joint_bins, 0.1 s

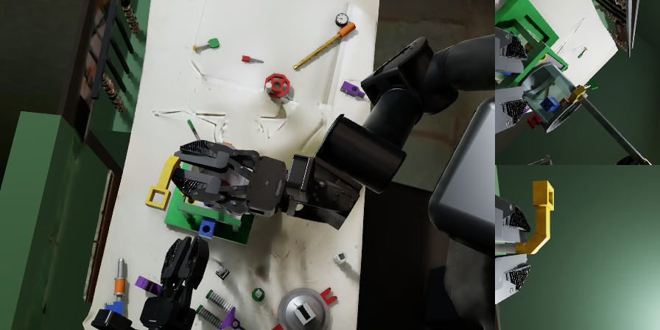R joints 160 -160 -125 -135 -30 33 -73, 464 -6 336, 100 -2 -1, -2 -100 -1, 14. L joints -64 50 -95 -74 91 11 -60, 441 83 140, 0 -98 -17, -71 -12 69, 17. Camera 304 198 1105, 8 -29 -96, -97 -26 0

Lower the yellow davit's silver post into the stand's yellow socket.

129 129 129 130 130 125 129 0 128 128 128 128 128 128 128 55
